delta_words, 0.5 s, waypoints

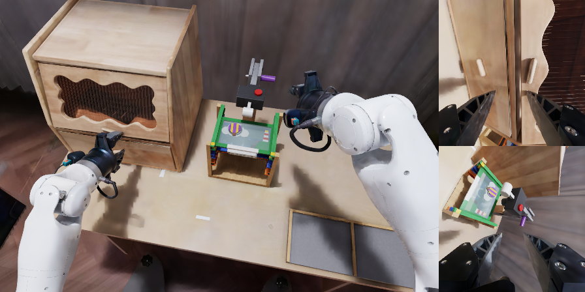R 177 495 459, -24 64 73, -20 -77 61, 40. L -287 689 473, 23 44 87, 11 -90 43, 55. Camera 861, 0 83 56, 100 0 0

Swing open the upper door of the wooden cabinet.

R right 0 open 1 L right 3 down 9 away 10 tipnear 2 cw 1 open 1
